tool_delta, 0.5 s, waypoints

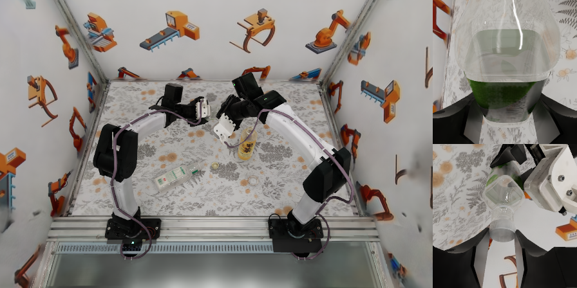R 43 699 547, -55 76 35, -68 -65 34, 31. L -33 817 612, 85 44 29, 6 47 -88, 55. Camera 945, 1 87 50, 100 -1 0

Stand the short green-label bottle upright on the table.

R499500526500498503494 L499503500500499499497
